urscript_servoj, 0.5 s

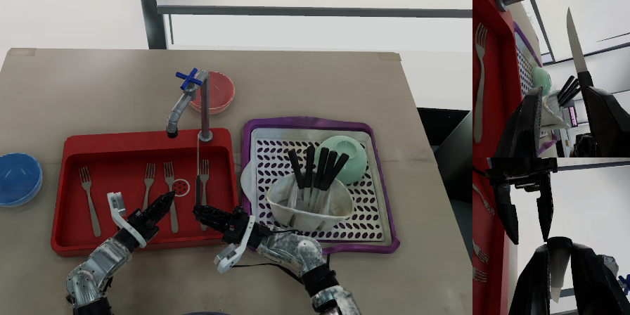R joints -45 -29 29 25 -46 -47 -9, 338 26 157, 36 92 12, 1 -13 99, 17. L joints -31 13 27 8 -88 62 6, 379 87 135, 77 -64 1, -17 -18 97, 34. Camera 12 2 885, 52 -6 -85, -3 -100 6
servoj([-0.7783, -0.5148, 0.5091, 0.4347, -0.8104, -0.8275, -0.1638]) # right
rq_move(203) # right
servoj([-0.5418, 0.2231, 0.4702, 0.1443, -1.5293, 1.0886, 0.1095]) # left
rq_move(148) # left

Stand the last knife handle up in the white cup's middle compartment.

servoj([-0.6097, -0.6579, 0.3708, 0.0621, -0.1307, -0.5439, 0.3194]) # right
rq_move(255) # right
servoj([-0.5798, 0.4052, 0.4871, 0.1445, -1.5237, 1.1599, 0.3118]) # left
rq_move(144) # left
